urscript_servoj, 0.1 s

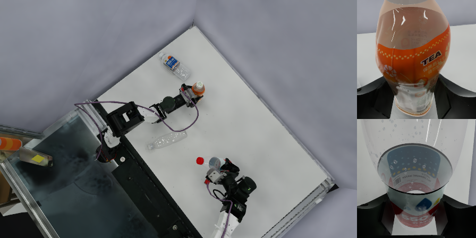R joints 14 93 69 -30 -47 -84, 371 -116 157, 22 80 -55, 85 13 52, 52. L joints -8 115 48 67 0 0, 519 231 113, 99 -14 -1, -14 -99 0, 53. Camera 223 27 1247, 11 14 -98, 77 -63 0
servoj([0.2521, 1.6244, 1.2038, -0.5291, -0.8208, -1.4685]) # right
rq_move(109) # right
servoj([-0.1435, 2.0068, 0.8309, 1.1705, 0.0011, -0.0005]) # left
rq_move(107) # left

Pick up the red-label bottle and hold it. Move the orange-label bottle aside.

servoj([0.2532, 1.6256, 1.2116, -0.5342, -0.8193, -1.4652]) # right
rq_move(223) # right
servoj([-0.1436, 2.0534, 0.8257, 1.2169, 0.0014, 0.0038]) # left
rq_move(222) # left
